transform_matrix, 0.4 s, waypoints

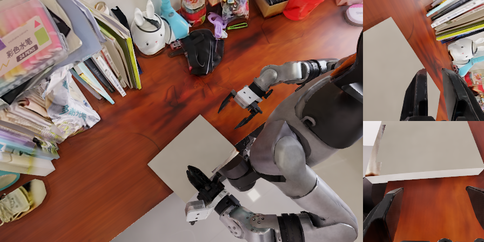R 127 67 50, -8 80 -59, 100 9 -1, 67. L 65 266 102, 95 11 -30, 32 -45 84, 15. Camera 34 315 701, 25 -18 -95, -59 -81 0
right matrix: -0.040 0.996 -0.078 0.127 0.591 0.087 0.802 0.067 0.805 -0.014 -0.593 0.050; gripper: 0.067
left matrix: 0.040 0.318 0.947 0.065 0.887 -0.448 0.113 0.266 0.460 0.836 -0.300 0.102; gripper: 0.015

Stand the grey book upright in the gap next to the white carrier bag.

right matrix: -0.046 0.996 -0.076 0.130 0.586 0.089 0.805 0.062 0.809 -0.007 -0.588 0.058; gripper: 0.066
left matrix: 0.031 0.354 0.935 0.051 0.893 -0.430 0.133 0.268 0.449 0.831 -0.330 0.099; gripper: 0.014
